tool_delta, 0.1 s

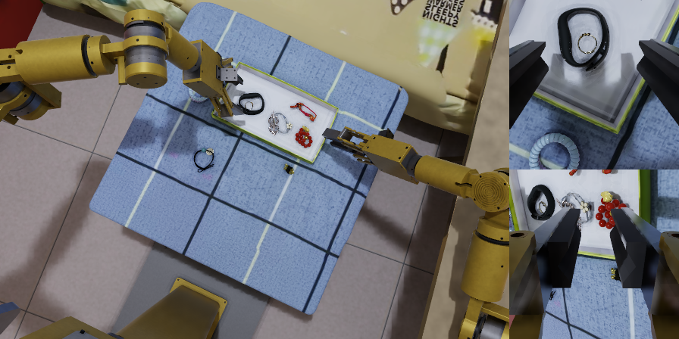R 183 940 210, -51 76 40, 63 65 -43, 21. L -35 967 316, 36 93 0, 1 -1 -100, 62. Camera 1057, 0 99 15, 100 0 0

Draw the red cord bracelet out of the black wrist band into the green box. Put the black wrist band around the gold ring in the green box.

R500500500500500500501 L469497470501500499502
